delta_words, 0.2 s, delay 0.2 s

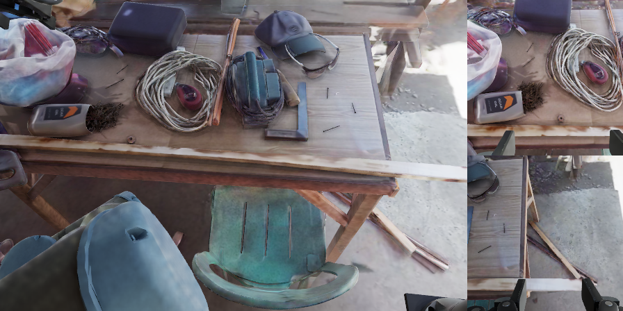R 481 347 430, 3 88 48, 99 3 -12, 56. L -385 337 531, 6 87 48, 99 -1 -11, 87. Camera 759, -4 82 56, 100 5 0

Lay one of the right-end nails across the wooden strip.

R left 71 down 84 away 37 tipnear 6 cw 12 tipleft 6 open 1
